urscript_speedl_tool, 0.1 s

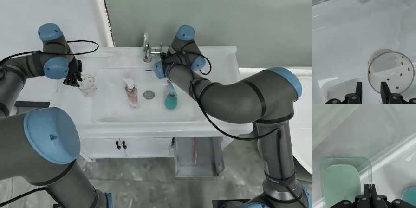R 75 964 723, -18 97 13, 79 22 -56, 3. L -359 852 554, 0 100 0, 24 0 97, 29. Camera 972, 1 89 46, 100 -1 0

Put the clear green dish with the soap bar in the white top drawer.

speedl(in_tool([-0.032, 0.042, -0.019, 0.00, 0.00, 0.00]), a=5) # right
rq_move(255) # right
speedl(in_tool([0.000, 0.000, 0.000, 0.00, 0.00, 0.00]), a=5) # left
rq_move(169) # left
